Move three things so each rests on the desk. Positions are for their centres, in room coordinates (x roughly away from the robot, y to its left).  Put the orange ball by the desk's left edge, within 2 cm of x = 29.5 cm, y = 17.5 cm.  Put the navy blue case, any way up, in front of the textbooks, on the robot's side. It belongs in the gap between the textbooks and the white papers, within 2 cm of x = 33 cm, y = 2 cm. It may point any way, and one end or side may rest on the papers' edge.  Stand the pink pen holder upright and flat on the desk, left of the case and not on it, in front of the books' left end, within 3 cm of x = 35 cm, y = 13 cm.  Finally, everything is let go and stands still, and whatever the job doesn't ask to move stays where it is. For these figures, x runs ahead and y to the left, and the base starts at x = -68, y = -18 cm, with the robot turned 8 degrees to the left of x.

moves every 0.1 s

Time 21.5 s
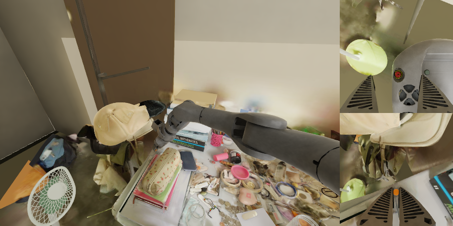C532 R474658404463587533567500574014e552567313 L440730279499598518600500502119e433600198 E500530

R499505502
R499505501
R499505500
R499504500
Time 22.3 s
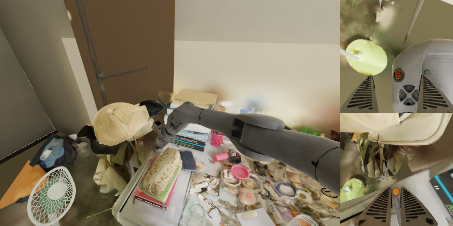C532 R474660405463587534567500574024e551567313 L440730279499598518600500502119e433600198 E500530

hold
R499501499
hold
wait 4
R502496498
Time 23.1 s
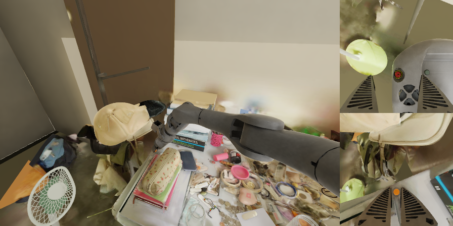C532 R473660404463587534567499575024e552567313 L440730279499598518600500502119e433600198 E500530

R503493497
R509485495499501500509
R514479493499502500509
R525475493498506499523
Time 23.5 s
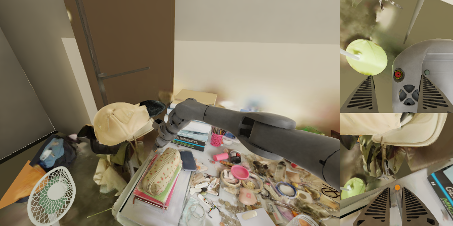C532 R477653401464587534568500573036e557566314 L440730279499598518600500502119e433600198 E500530

R535474492496509497519
R545478488493513495528
R551480487492517494520
R552486484492519494521
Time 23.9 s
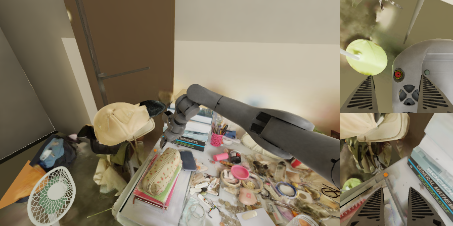C532 R494643397477592532582500557070e564565314 L440730279499598518600500502119e433600198 E500530

R550491481492520495513
R548497478492523496517e542487501
R549500477492526497512e568454506
R555493488496530497510e569436507
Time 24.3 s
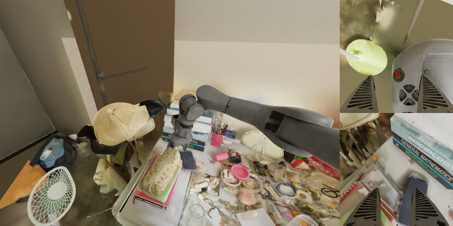C532 R508645385489596524594502534089e575561314 L440730279499598518600500502119e433600198 E500530

R557487494498532497506e557434503
R543485500500524498500e535451500
R523483508502514500500
R508491504501506501500
